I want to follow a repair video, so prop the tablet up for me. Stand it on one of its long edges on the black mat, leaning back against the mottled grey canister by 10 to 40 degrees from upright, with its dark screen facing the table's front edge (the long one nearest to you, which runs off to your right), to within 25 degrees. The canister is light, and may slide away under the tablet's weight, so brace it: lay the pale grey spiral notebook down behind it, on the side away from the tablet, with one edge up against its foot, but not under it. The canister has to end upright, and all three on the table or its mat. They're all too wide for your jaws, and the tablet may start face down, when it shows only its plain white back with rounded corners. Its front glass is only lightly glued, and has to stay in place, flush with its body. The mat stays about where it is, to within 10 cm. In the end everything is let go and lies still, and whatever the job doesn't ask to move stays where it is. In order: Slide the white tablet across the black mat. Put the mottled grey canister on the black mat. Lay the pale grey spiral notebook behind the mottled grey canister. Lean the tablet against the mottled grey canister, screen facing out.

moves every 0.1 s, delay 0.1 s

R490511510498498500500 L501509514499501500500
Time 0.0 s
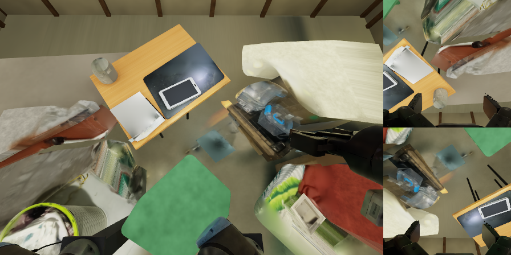C572 R563588276500588547400500500088 L383589276500589546400499502087

R481521521497497499500 L503519528497502500500
R467535535495495499500 L504532547495504501500
R463540540494495498500 L505537554495505501500
R458545544493493498500 L505540560495505501500
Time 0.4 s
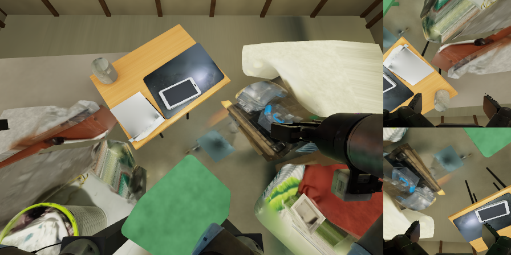C572 R553598286499591542400501495088 L384599289501591542400498506087

R459545543494493498500 L506539559495504500500
R459545543494493498500 L506539560494504500500
R459545543494494499500 L506539560494505501500
R459545544493494498500 L506540560495505501500
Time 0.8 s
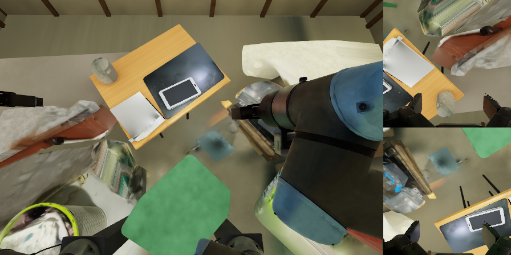C572 R539615302498594535401502486088 L386613311503594535401498512087

R459544545494494498500 L506540560495505501500
R459544545494493498500 L506540560495505500500
R459544544494494498500 L505539560494505500500
R459544544493494498500 L505540560495505501500
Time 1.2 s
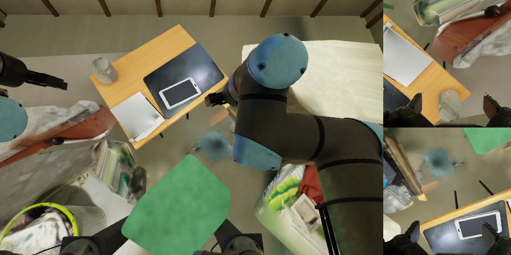C572 R526629316497596528402503479088 L389626329504596529402498517087

R459544544493494498500 L505540561495505501500
R459544544494493499500 L506541560495505501500
R459544544494493498500 L506540560494505500500
R459544544494493498500 L506541559494505501500
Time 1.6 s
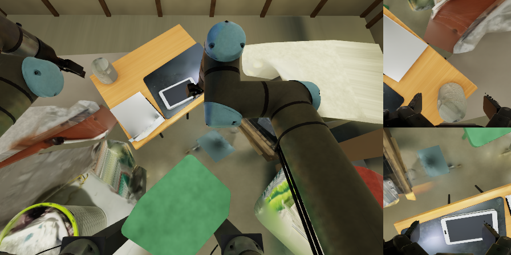C572 R512645332497598520404503471088 L391640351504597523403499524087

R459544545493494498500 L506541560494505501500
R459545544493494498500 L505541556495504501500
R458545544494494498500 L504541553495504500500
R459545543494493498500 L503536540496503500500
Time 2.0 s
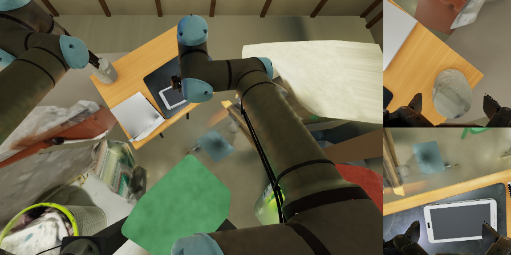C572 R497660348498599511407502463088 L393654372504599516404500529087

R459545543494493498500 L503532530497502500500
R461543542493494498500 L502518514
R462543540494494498500 L501509506
R470538531495495499500
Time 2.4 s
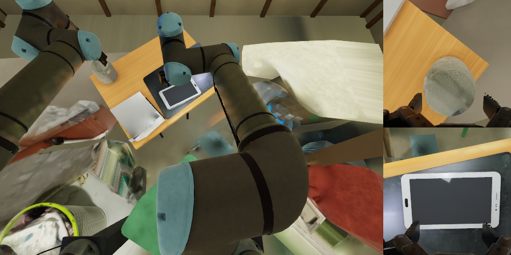C572 R483676364500600504410501456088 L394664382505599512405501531087

R477534524497496499500
R489519511
R494509505
hold
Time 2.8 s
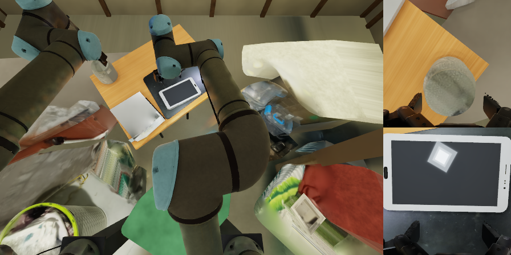C572 R476686372501600500412501452088 L394664382505599512405501531087

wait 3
R501510501 L501505499
R502521501 L502509497
R505519495 L502512497
R508509488 L502510498
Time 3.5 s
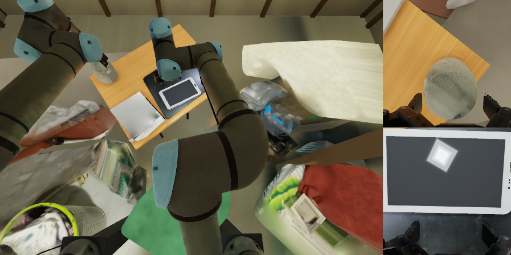C572 R476691371501600500412501452088 L395667381505599512405501531087

R512500478499497500500 L501509500
R513497474500493500500 L500510500
R515499469500491500500 L500510500
R515499469500491500500 L500509500
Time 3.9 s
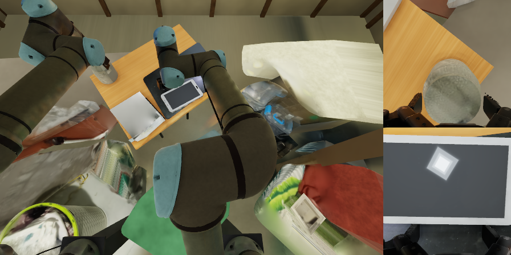C572 R479692364501600499415500448088 L395669381505599513405501531087

R516499471500492500500 L500507500
R516498473500493500500 L500504500
R513499480500495500500 L500502500500501501482
R511499485500497500500 L500501500500501501482
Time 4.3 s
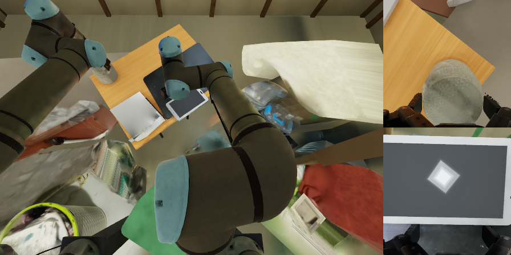C572 R485692352501600499421500439088 L395671381505599512405500531087

R503486497 L505494501500500501482
R498473504 L511487501500500500487
R500468503509492499489 L534487503500500500487
R506472495517484498489 L553490506501500500487
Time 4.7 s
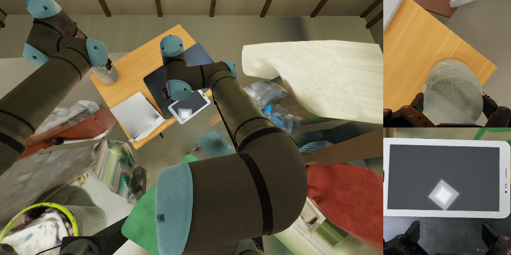C572 R486686352501600500422501438087 L398670381504599512405500532083

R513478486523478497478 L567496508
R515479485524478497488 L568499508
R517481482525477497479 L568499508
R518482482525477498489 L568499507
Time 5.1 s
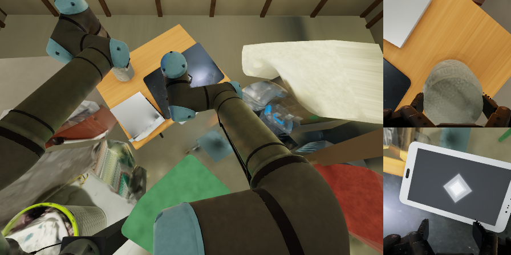C572 R489679348501596527440522423065 L420668383504599513405500531083

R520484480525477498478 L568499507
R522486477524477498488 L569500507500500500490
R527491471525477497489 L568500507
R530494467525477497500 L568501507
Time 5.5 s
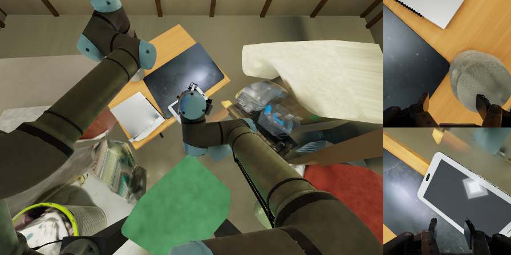C572 R498673339490581557467552421043 L448668385504599513405500531070

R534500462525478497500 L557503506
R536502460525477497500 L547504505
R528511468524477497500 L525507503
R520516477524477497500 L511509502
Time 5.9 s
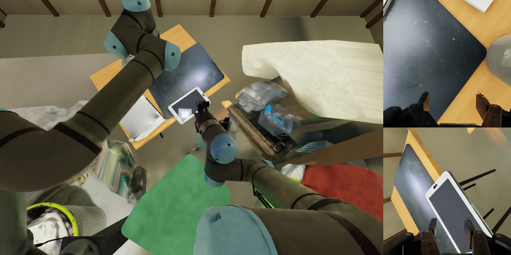C572 R508673327476564573488573433042 L464669387504599513405500531070

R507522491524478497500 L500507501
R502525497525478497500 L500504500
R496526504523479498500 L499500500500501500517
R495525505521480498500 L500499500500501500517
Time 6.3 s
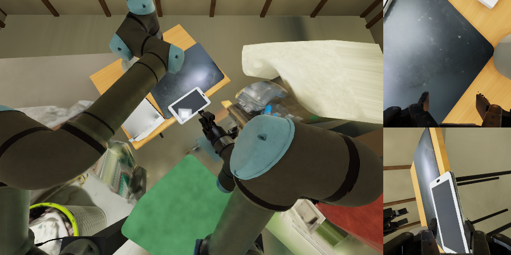C572 R511682324454538580509592461042 L466671387504599513405500531070

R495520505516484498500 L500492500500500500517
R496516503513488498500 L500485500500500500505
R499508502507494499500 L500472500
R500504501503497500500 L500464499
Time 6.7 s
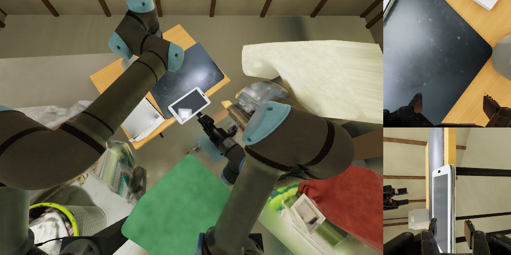C572 R509688325441526577516597480042 L466668387504599512405500532087

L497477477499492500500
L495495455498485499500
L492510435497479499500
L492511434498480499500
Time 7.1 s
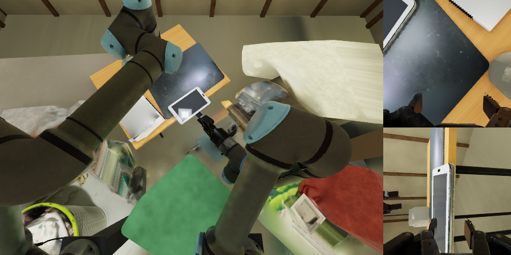C572 R509688325441526576516597480042 L464663377503599511402501521087

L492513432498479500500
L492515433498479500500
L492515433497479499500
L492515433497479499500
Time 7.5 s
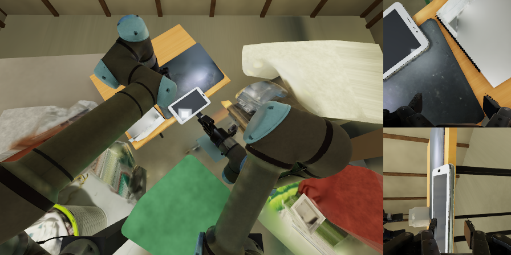C572 R509688325441526576516597480042 L461669352501600508400501494087

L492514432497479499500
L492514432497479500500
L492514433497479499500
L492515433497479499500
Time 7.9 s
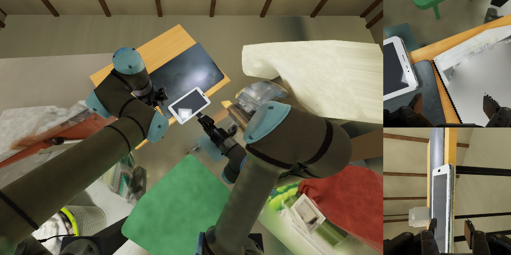C572 R509688325441525576516597480042 L457675328500600504405501468087

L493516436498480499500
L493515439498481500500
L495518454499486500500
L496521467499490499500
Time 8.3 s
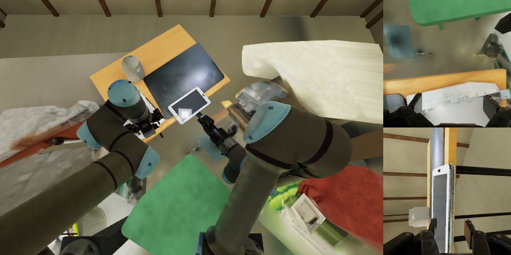C572 R509688325441525576516597480042 L454682303499600500418500443087

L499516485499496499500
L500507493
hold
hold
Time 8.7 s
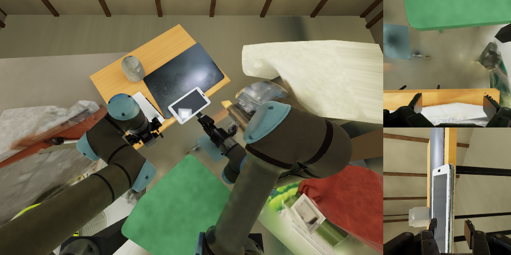C572 R509688325441525576516597480042 L453686299500600499420500440087

hold
L498486510501503500500
L495474519501506500500
L488468543503513500500
L483473558503519501500
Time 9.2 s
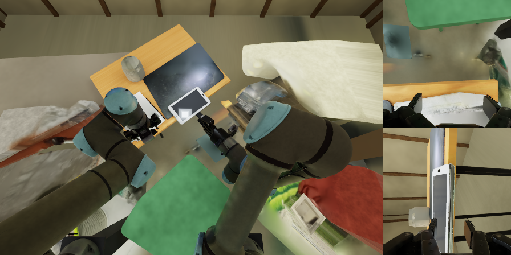C572 R509688325441525576516597480042 L452680304500600500417500445087

L479477571504523501500
L478479571503523501500
L478479571504523501500
L478479571503523501500
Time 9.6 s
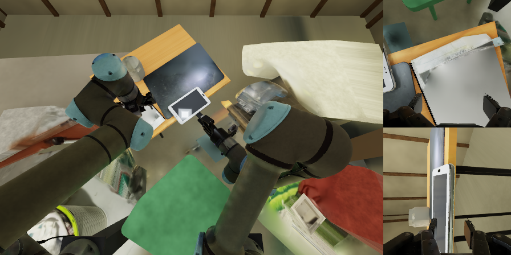C572 R509688325441526576516597480042 L446672328500600505405502469087

L478479570504523501500
L478479571503523500500
L479479570504523500500
L479479571503523501500
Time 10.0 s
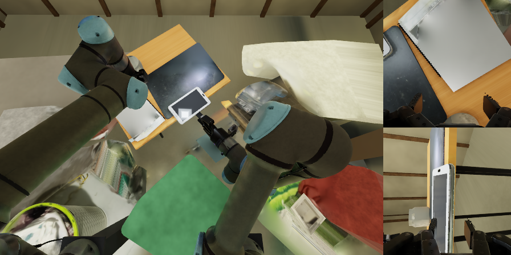C572 R509688325441525576516597480042 L438664354502600509400502498087

L480485568503522501500
L480491566503521501500
L485509549502516500500
L489522535502511500500
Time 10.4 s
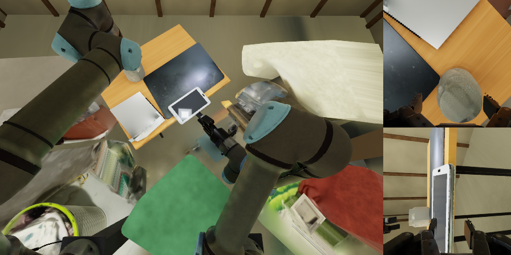C572 R509688325441525576516597480042 L432658378504599513403501525087

L495521515500505500500
L498509507
L500500500
hold
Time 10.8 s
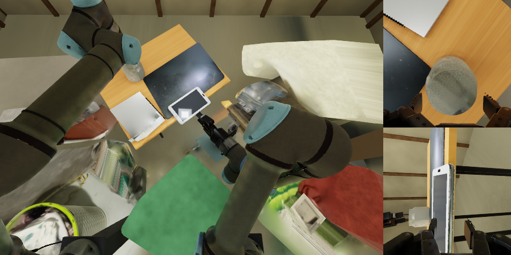C572 R509688325441525576516597480042 L430664384505599513405500531087

hold
L500506500
L499511499
L499514499
L499513498
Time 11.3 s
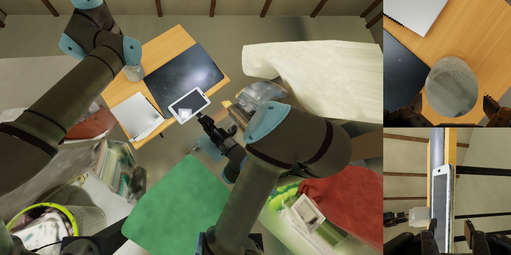C572 R509688325441525576516597480042 L430666384505599513405500531087

L500511499
L500510499
L500510500
L500510500
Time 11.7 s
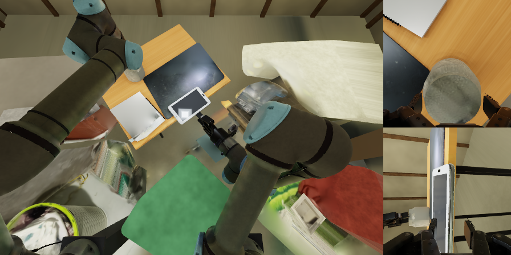C572 R509688325441525576516597480042 L430669384505599513405500531087

L500507500
L500504499
L499501499500500500478
L499501499500500500478
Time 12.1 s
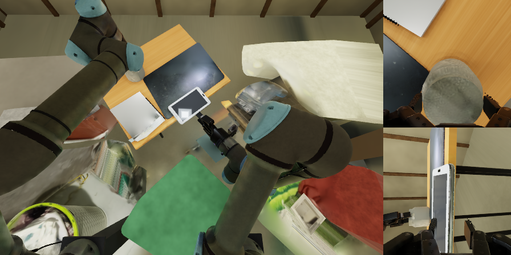C572 R509688325441525576516597480042 L430671384505599513405500531087

L500500499500500500478
L500500499500500500481
L500493499500500500481
L500487500500500500481
L500481500
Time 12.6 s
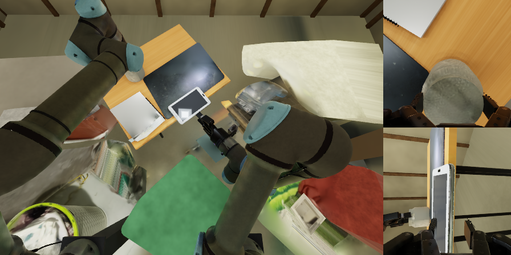C572 R509688325441525576516597480042 L429670384505599513405500531084

L500478502
L500485501
L500492501
L500497501
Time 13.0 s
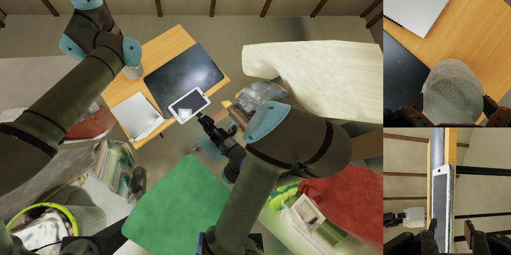C572 R509688325441525576516597480042 L430665384505599513405500531084

L500498501
L500498501
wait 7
L515500502
L530501503
L545502504
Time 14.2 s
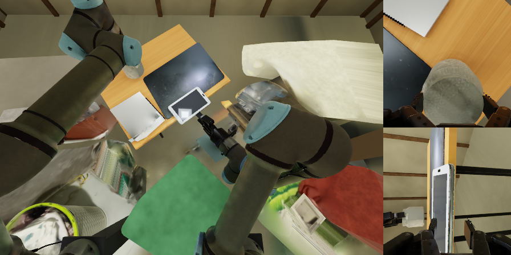C572 R509688325441525576516597480042 L432664384505599514405500531084

L547505504
L549505505
L550505505
L549505504
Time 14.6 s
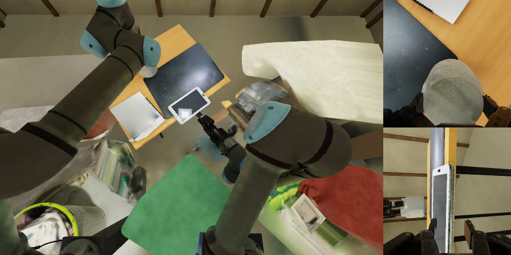C572 R509688325441525576516597480042 L449664386505599514405501531084

L549505504
L535512503
L523517502
L508519500
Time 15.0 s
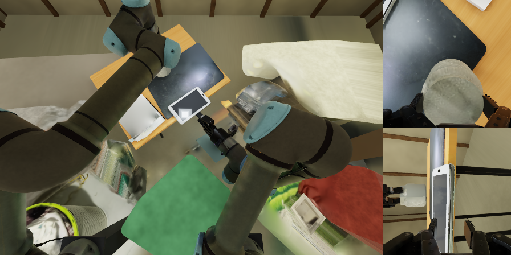C572 R509688325441525576516597480042 L464666388505599514405501531084

L504515500
L500510499
L500508498
L500505498499500501514
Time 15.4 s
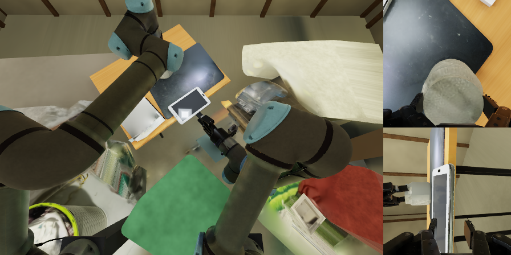C572 R509688325441525576516597480042 L466670388505599514405501531084

L500503499
L500503499
L500502500
L500495500
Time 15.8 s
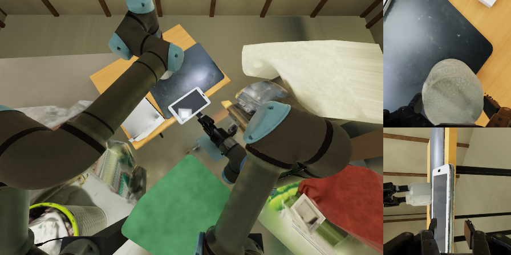C572 R509688325441525576516597480042 L466670388504599513405500531087

L500487500
L500475498
L500466496501499500500
L497478474500492499500
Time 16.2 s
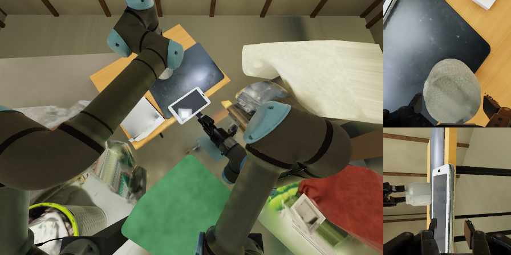C572 R509688325441525576516597480042 L466666387504599513405500531087

L494496453498485499500
L491512435497480499500
L492512434497479500500
L491513433497479500500
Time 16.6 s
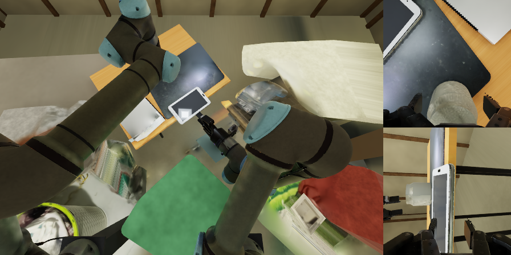C572 R509688325441525576516597480042 L463666368502599511401501511087

L492513433497479499500
L491514433497479499500
L492514433497479499500
L492514433497479499500
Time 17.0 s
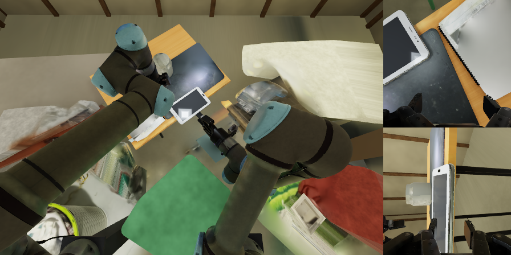C572 R509688325441525576516597480042 L459671344501600507401502484087

L492514433497479499500
L492514433497479499500
L492514433497479500500
L492515436497480500500
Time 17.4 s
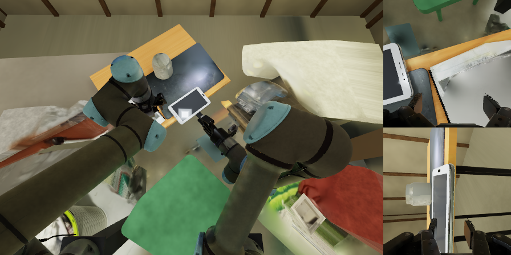C572 R509688325441525576516597480042 L457676322500600504408502461087

L493515440497482500500
L494519455498486499500
L496522468499490499500
L498515486499495499500
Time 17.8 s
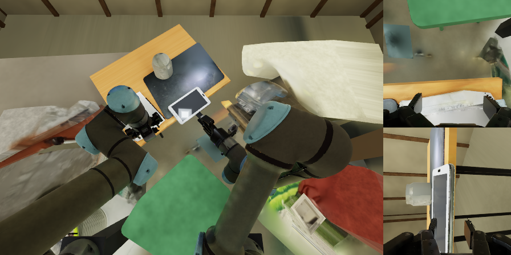C572 R509688325441525576516597480042 L454682303500600501418500443087

L500506494
L500500500
hold
hold
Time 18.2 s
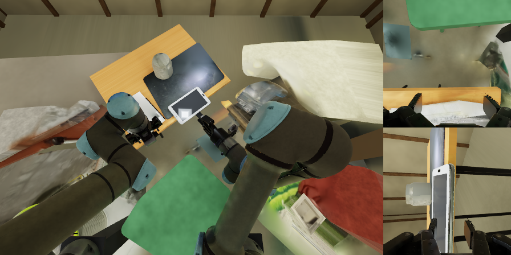C572 R509688325441525576516597480042 L453685300501600500420500441087

L500507500
L500514501
L500518501
L499518501
L493511507
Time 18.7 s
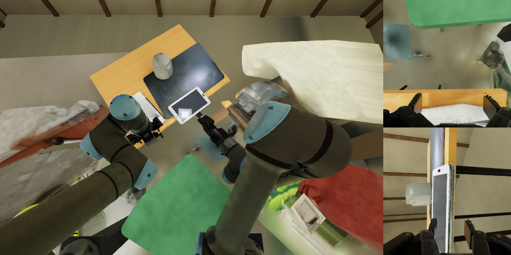C572 R509688325441525576516597480042 L454690301501600500420500441087

L488506513
L479500522500502500500
L475500526500504500500
L471500530500505500500
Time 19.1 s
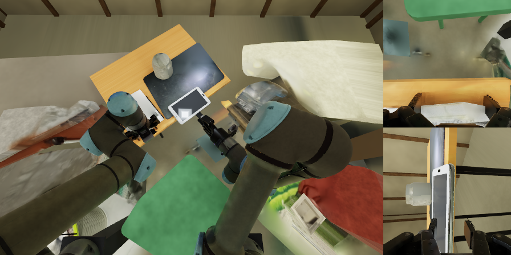C572 R509688325441525576516597480042 L449692306501600500419500442087

L471500530500505500500
L470500529500507500500
L469500528500508500500
L469500527500511500500
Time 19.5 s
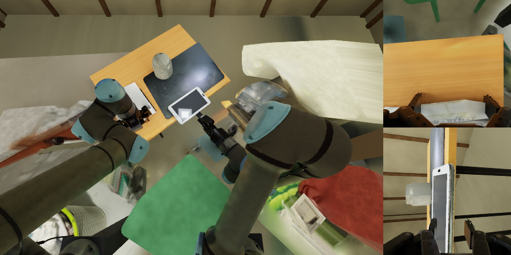C572 R509688325441525576516597480042 L437692318501600500414500449087

L469500527500513500500
L469500527500516500500
L468500527500518500500
L468500527500519500500
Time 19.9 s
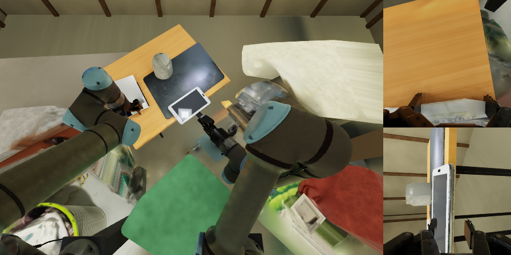C572 R509688325441525576516597480042 L426692328501600500406500466087

L469500528500520500500
L471500529500521500500
L472500530500522500500
L473500532500522500500
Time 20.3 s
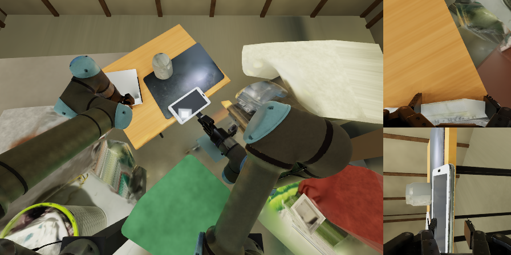C572 R509688325441525576516597480042 L416692337501600500401501488087

L474500533500522500500
L477500535500523500500
L479500535500524500500
L483500537500524500500
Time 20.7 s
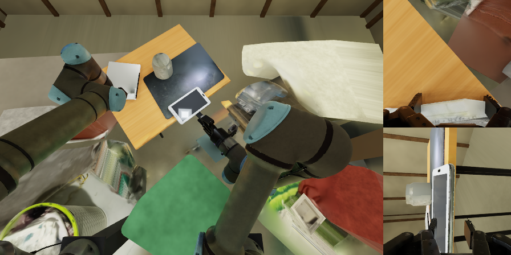C572 R509688325441525576516597480042 L408692349500600500401500516087

L485500538500523501500
L489501538500523501500
L490501538500522500500
L494501529499518500500
